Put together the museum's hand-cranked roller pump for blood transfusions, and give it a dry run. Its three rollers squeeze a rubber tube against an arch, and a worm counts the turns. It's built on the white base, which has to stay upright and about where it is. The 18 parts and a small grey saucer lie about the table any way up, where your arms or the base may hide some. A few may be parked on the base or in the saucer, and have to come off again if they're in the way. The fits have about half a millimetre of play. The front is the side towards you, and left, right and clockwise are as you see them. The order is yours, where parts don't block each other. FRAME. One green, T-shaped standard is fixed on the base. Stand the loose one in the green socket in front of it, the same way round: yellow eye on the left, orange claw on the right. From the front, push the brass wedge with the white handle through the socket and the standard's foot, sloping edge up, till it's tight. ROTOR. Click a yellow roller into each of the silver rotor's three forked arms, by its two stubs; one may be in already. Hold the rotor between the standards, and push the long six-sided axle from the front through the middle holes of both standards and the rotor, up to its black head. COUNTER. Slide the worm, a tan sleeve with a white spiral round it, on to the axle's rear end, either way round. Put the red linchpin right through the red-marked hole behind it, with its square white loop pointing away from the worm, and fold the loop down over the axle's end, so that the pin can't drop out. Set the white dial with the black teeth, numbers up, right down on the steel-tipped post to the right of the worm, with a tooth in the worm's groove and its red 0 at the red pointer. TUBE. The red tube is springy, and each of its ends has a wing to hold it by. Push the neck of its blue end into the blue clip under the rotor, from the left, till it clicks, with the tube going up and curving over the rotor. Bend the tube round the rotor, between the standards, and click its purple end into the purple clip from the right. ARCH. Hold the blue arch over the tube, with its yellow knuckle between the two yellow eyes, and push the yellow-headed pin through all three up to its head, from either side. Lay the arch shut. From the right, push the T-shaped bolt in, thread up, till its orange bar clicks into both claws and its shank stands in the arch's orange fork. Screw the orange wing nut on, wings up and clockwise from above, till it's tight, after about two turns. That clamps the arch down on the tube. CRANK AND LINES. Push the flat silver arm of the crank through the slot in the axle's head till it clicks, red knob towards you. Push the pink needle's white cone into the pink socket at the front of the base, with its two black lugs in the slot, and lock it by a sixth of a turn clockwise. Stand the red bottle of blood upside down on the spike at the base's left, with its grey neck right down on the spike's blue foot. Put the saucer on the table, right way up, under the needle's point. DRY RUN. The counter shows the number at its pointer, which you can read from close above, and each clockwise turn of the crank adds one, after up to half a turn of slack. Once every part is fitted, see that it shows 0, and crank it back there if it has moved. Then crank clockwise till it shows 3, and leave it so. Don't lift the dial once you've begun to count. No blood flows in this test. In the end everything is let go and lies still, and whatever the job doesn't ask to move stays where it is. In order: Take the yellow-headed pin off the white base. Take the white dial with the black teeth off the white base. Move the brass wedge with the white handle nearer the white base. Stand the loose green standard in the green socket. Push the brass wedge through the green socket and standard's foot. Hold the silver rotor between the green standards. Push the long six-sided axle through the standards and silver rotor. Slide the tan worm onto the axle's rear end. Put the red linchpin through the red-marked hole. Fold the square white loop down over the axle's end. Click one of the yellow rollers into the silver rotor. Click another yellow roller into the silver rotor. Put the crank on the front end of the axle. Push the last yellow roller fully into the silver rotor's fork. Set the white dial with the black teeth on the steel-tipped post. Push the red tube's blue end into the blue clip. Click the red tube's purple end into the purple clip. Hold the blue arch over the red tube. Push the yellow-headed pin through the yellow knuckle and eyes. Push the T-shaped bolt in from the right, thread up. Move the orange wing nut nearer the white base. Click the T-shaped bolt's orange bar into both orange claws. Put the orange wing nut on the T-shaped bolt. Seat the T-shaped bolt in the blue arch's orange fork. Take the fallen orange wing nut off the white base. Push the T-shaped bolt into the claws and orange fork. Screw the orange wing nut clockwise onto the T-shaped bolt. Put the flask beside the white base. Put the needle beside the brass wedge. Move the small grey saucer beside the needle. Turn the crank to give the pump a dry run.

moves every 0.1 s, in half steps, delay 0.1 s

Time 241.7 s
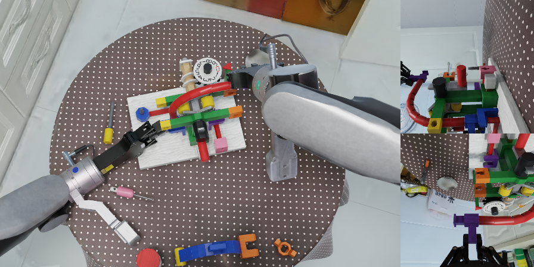C571 R517711355482583553403493478011e594644278 L478750344582498558501600502012e391695261

R523560509485504553490
R522562507485504553490
R518562505487504551490
R514564503487504551490
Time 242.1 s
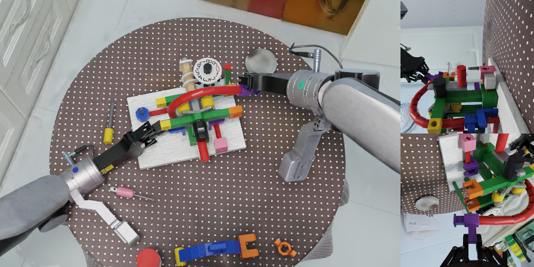C571 R519722356451574545413455480011e604654270 L478750344582498558501600502011e391695261

R508568501487502553490
R506570502487502551490
R500572500485502551490
R492574497485502551490
